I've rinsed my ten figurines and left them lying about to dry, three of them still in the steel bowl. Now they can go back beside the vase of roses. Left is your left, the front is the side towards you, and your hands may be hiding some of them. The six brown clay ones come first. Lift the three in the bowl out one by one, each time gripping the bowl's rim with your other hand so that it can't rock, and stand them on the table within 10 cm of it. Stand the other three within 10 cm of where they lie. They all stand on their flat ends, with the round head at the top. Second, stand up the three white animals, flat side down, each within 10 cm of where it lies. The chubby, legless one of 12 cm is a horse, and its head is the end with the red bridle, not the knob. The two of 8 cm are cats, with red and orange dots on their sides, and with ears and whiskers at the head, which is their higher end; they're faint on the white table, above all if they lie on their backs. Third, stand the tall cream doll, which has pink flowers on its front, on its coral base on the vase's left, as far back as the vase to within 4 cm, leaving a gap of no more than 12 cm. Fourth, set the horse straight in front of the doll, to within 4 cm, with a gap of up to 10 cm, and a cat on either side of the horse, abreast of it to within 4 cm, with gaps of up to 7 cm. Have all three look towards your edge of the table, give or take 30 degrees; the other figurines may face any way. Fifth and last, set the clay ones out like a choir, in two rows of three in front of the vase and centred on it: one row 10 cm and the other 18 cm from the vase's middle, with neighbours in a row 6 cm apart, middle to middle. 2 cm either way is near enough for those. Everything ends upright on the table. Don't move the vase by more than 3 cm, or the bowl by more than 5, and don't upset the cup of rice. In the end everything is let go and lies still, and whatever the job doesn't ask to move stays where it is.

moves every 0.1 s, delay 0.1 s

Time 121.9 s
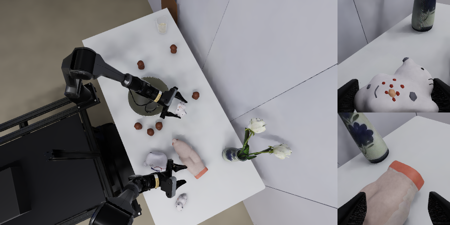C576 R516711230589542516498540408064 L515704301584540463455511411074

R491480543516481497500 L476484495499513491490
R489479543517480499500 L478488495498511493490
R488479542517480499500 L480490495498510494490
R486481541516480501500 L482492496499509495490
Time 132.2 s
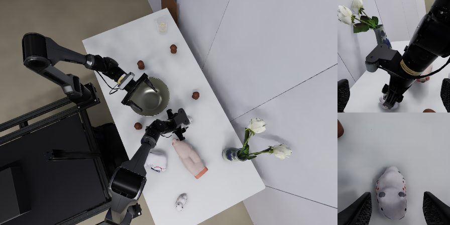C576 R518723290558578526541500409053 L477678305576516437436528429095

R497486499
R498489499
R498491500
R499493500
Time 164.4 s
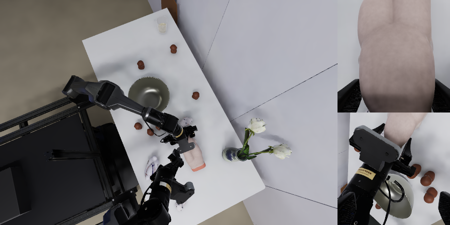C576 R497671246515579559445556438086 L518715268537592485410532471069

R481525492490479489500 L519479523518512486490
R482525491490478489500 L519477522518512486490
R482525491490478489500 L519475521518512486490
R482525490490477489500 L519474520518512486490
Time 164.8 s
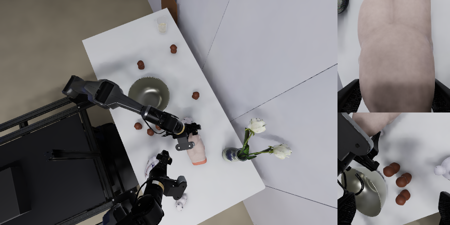C576 R490679244510584554467554422086 L523711274546589495411546493069

R482525489490477490500 L519473519518512486490
R483525488491477490500 L520472517518511486490
R483524488491477490500 L520471516518511486490
R484524487491477491500 L520471514518511486490
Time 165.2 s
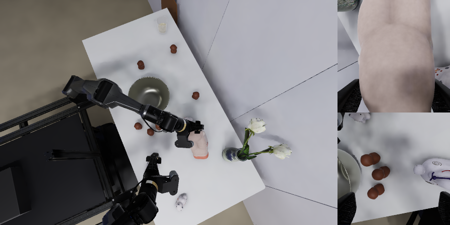C576 R483687240505588547492548412086 L528706279556583503418555515069

R485523487491477491500 L519470512519512486490
R488522487491477491500 L519470511519511487490
R489520488491477491500 L519470510519511487490
R492518488491476491500 L519471509519511487490
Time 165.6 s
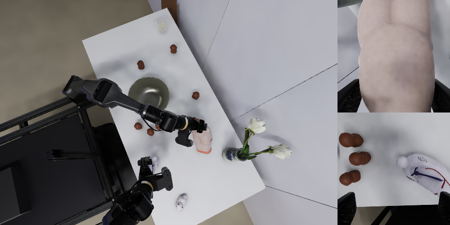C576 R478694237501591541514541410086 L532701282564576509426558535069

R493517489492476491500 L518475507520511487490
R495516489492476491500 L518478506521511488490
R496515490492476491500 L518479505521511489490
R498514490493476491500 L517482503521512490490
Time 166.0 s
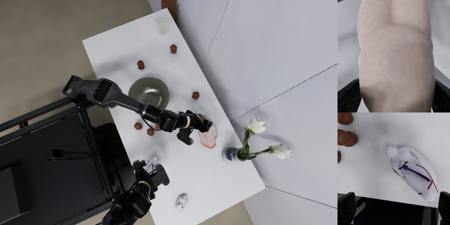C576 R474700233499594533543530415086 L538694286574565514440555558069

R499514490493476491500 L516485502522512490490
R500513491492476491500 L516488502523511491490
R500512492492476491500 L516490502523511491490
R501512492492476492500 L516493502524511492490
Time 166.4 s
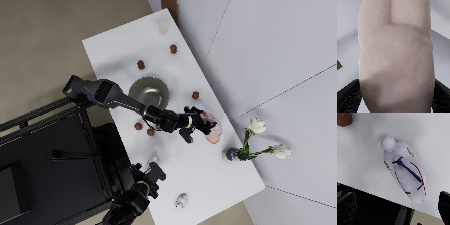C576 R473703231500596528563522425086 L542690287581557516452548574069

R502513492492476492500 L516493501524511493490
R502512493492476493500 L515495501524511493490
R503511493492475493500 L515495501524510493490
R503511494491475493500 L515496502525510493490
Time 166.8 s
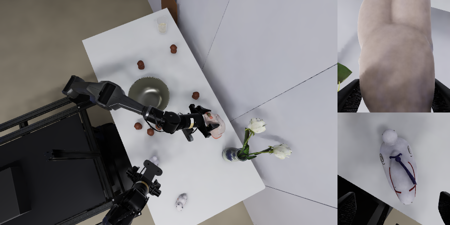C576 R473706229503597522583510445086 L547690287586548516467529590069

R503511494491475493500 L514498502525510494490
R503508495494483495500 L514499502526510495490
R503506496496490497500 L513499501525510495490
R502504498497496499500 L512506501522508495490
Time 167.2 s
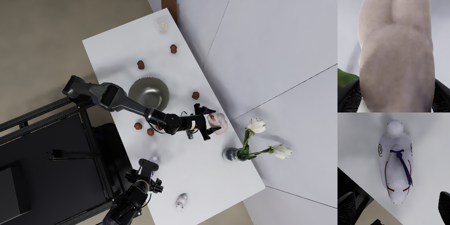C576 R473708228504599516593502464086 L550691286590540515480509598069

R502503498498498500500 L510513502519506495490
R501503498498498500500 L507516503513503496490
R501503498498498500500 L504518504509501498490
R501503499 L502512505506500499520
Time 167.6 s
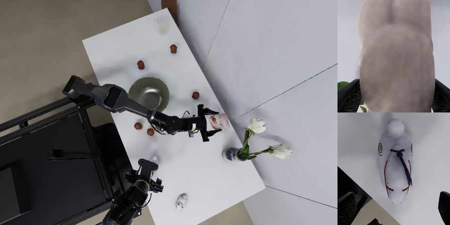C576 R473709227504599516594502466086 L553696285593535513488495599069

R501502499 L501504505505499499520
L501498506504499498516
L500507507504498500500
L499517507504497502500
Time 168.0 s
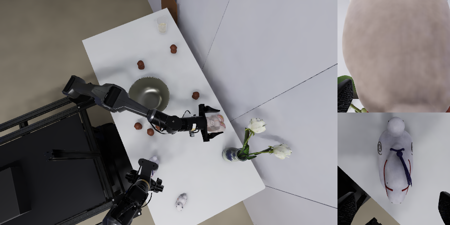C576 R473709227504599515594501467086 L554693285594531511490494599087

L499522507505497503500
L499522507504497504500
L492514505503498504500
L486505502502498504500
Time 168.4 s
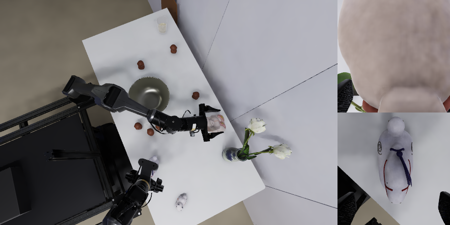C576 R473709227504599515594501467086 L554692285595530512490493599087

L487497500
L488481499
L488476495
L488478494
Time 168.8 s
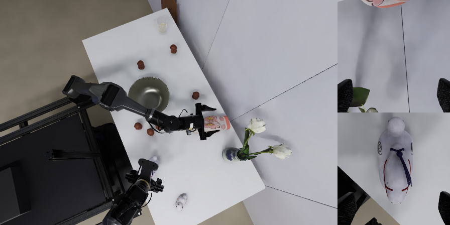C576 R473709227504599515594501467086 L550695287593534514488491599087

L489482494
L490484494
L491485495
L491485495
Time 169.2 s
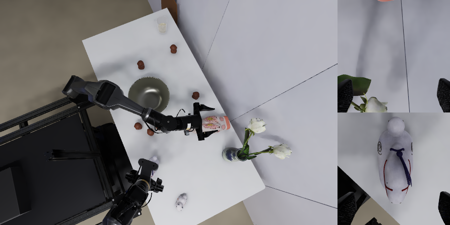C576 R473709227504599515594501467086 L547691287593534514488491599087

L491485495
L492486495
L494488496
L496490496
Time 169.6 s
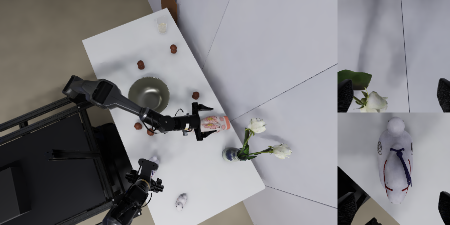C576 R473709227504599515594501467086 L545689286593534514488491599087

L497492496
L497492496
L497492496
L498493497
L499495498
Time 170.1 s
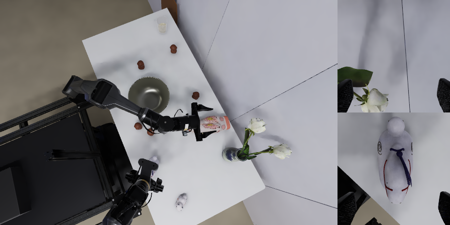C576 R473709227504599515594501467086 L545688285593533514488491599087

L499498500
hold
hold
hold
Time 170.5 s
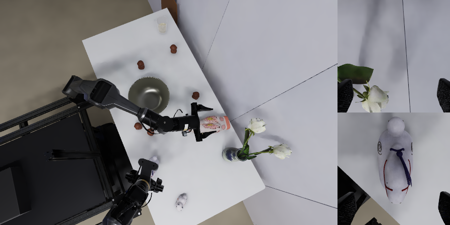C576 R473709227504599515594501467086 L545687285593533514488491599087

hold
R509498507499504499514 L492491507
R518496515498507498514 L483481515
R520495517498508498508 L483479516500500501500
R521494518499509498500 L481476519499499500500
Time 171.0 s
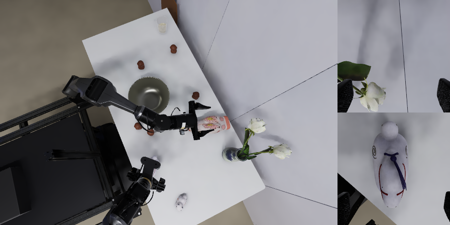C576 R476709229505599512593500464098 L541684287593534514488491599087

R520495518500509498500 L478477521498499501500
R521495520500509498500 L474478524497499501500
R516496516500507498500 L481484519
R516496516500508497500 L481483518497499500500
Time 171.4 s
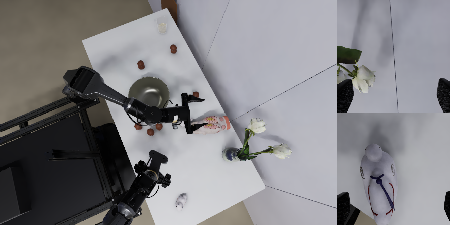C576 R483709234507599509590497456099 L533675293593534515487491599087

R517497517500508497500 L479482519496499500500
R520497520500509497500 L475478521496499499500
R516497517501507498500 L481482516496499499500
R516497517501508497500 L482481517497499498500
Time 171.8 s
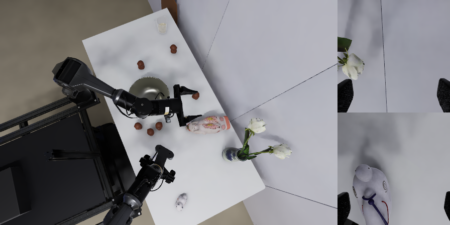C576 R488709238510599506586495449099 L525667299593533516485494599087

R517498518501508497500 L481480519498499498500
R520498521501510497500 L477477522498498498500
R516498517501507497500 L483481517
R516498518501508497500 L482481517499499498500
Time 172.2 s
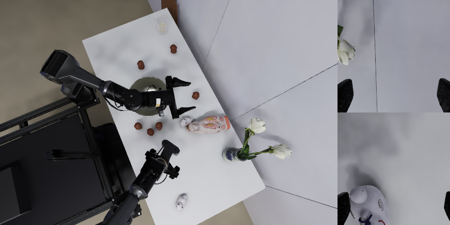C576 R494710243513599505581492441099 L518659305594530518483496598087

R517499519501509497500 L480481519500499497500
R520499522502510496500 L476478523501498497500
R514498516501508497500 L484484517501499498500
R518498519502510496500 L483484517502498497500
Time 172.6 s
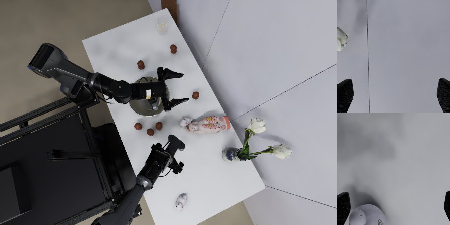C576 R499711248516599503575490435099 L511652310594527519481498598087

R523499525503513495500 L480484519502498497500
R529499530504517494500 L485489516501498498500
R531499532504518493500 L493493511
R532498532505518492500 L499499507
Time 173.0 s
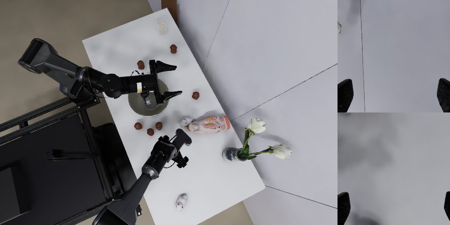C576 R507712256522598502564487425099 L505646314595523520480498598087

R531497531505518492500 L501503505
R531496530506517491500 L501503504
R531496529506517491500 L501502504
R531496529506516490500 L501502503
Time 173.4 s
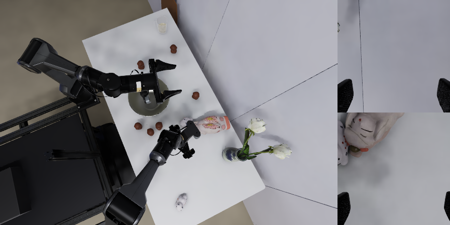C576 R518713266532595503548487413099 L505646315595523521479498598087

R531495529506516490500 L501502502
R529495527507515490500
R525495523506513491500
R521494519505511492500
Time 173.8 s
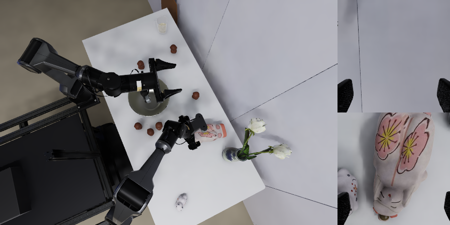C576 R529714276542590504533489406099 L505646316595523521479498598087

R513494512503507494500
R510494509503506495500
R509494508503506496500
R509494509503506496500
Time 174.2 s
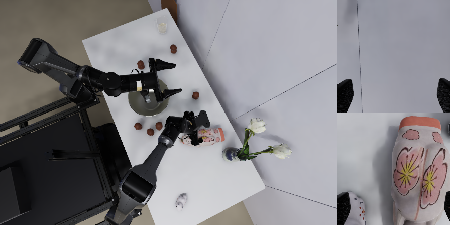C576 R534714280548587504525490404099 L505646316595523521479498598087

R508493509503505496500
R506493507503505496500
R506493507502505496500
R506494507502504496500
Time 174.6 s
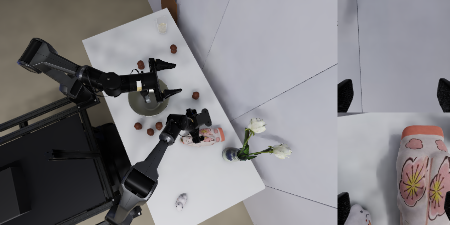C576 R537714283552586504521493402099 L505646316595523521479498598087

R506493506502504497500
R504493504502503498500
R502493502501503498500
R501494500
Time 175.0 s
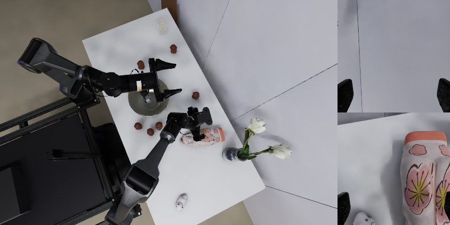C576 R538714285554584505518494402099 L505646316595523521479498598087

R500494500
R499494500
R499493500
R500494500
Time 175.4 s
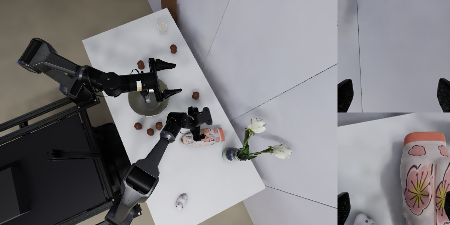C576 R538714285554584504517494402099 L505646316595523521479498598087

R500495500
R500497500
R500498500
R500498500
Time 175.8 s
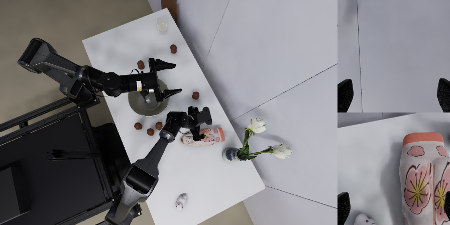C576 R538713285555584503516493402099 L505646316595523521479498598087

R500498500
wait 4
R496497491500500501500
R491496482500501502500
R487498477
R488500477500501502500
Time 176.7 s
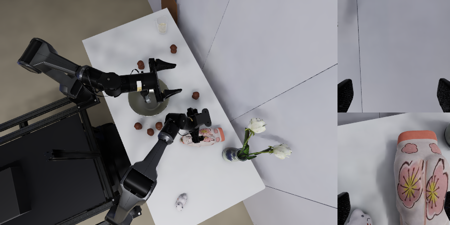C576 R536712281554584502516493401099 L505646316595523521479498598087

R491502481
R495502489
R497501492501499501500
R498502492
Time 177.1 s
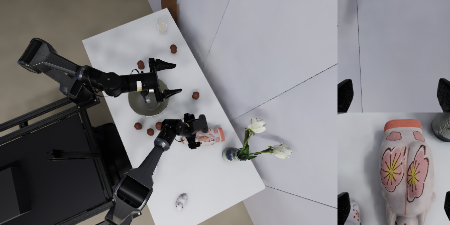C576 R532711276553585501515492401099 L505646316595523521479498598087

R497502491
R497503491500500501500
R498502491
R499502491
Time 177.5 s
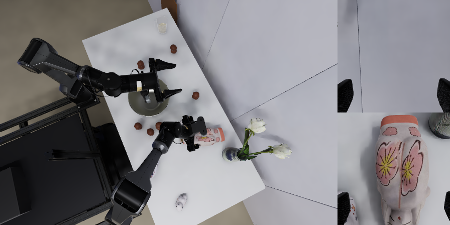C576 R531711274552585502516492402099 L505646316595523521479498598087

R499502492
R500503495
R501503497
R502503498
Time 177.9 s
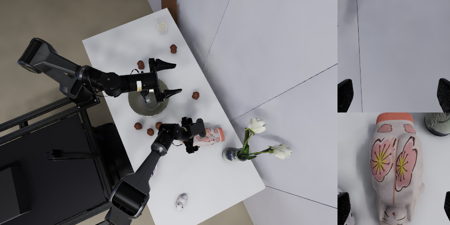C576 R530711271552585501515492402099 L505646316595523521479498598087

R502502499
R503502499
R502502499
R502502499
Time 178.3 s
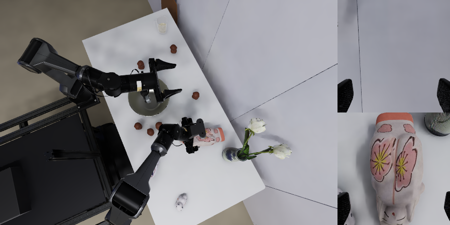C576 R530711271552585501515492402099 L505646316595523521479498598087

R501502499
hold
hold
hold
